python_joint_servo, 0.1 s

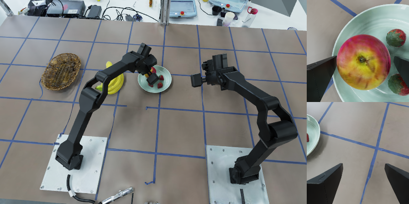R joints 18 105 74 -20 0 0, 459 -221 127, 61 20 -77, 31 -95 0, 64. L joints -28 145 123 -38 6 22, 527 69 45, 40 -33 -86, -76 -64 -11, 85. Camera -101 3 853, 47 3 -88, 8 -100 1
right.servo_j([0.315, 1.833, 1.299, -0.343, 0.004, -0.006])
right.gripper.move(0.064)
left.servo_j([-0.488, 2.524, 2.155, -0.667, 0.103, 0.383])
left.gripper.move(0.085)

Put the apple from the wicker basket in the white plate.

left.servo_j([-0.489, 2.521, 2.152, -0.672, 0.098, 0.386])
